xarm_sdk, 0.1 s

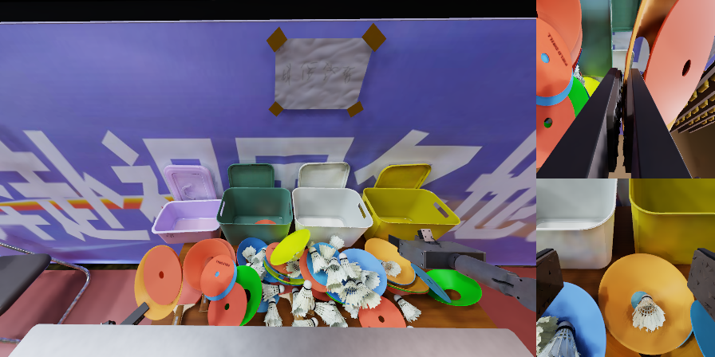R 434 -443 268, 78 0 -63, -1 -100 -2, 78. L 251 345 207, 80 -59 10, -8 6 100, 2. Base. Camera 78 0 793, 79 1 -61, 1 -100 -1
right.set_servo_cartesian([434.2, -442.6, 267.5, -178.4, -51.1, -2.0])
right.set_gripper_position(850)
left.set_servo_cartesian([251.5, 345.0, 206.8, 84.3, -0.1, 53.9])
left.set_gripper_position(18)
base.move(0.0, 0.0, 0.0)

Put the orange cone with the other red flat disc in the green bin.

right.set_servo_cartesian([434.3, -442.4, 267.6, -178.4, -51.1, -2.0])
left.set_servo_cartesian([251.3, 345.7, 204.9, 84.5, 0.1, 53.8])
left.set_gripper_position(0)
